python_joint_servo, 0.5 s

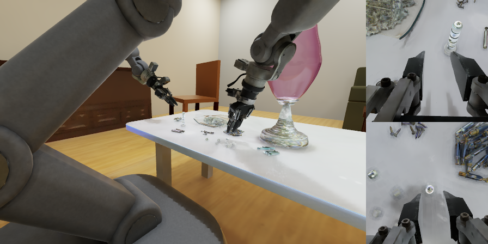R joints -33 33 -54 100 26 -25 -13, 273 -136 39, 11 41 -91, 97 -26 0, 26. L joints 14 -23 80 -85 -38 -29 20, 298 212 101, 20 -76 -62, -97 -25 -1, 29. Camera -287 -452 217, 68 70 -23, 72 -70 0
right.servo_j([-0.568, 0.573, -0.945, 1.743, 0.456, -0.445, -0.230])
right.gripper.move(0.026)
left.servo_j([0.242, -0.408, 1.396, -1.479, -0.670, -0.503, 0.358])
left.gripper.move(0.029)

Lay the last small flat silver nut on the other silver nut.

right.servo_j([-0.573, 0.597, -0.951, 1.715, 0.452, -0.436, -0.226])
right.gripper.move(0.024)
left.servo_j([0.244, -0.408, 1.393, -1.479, -0.669, -0.502, 0.358])
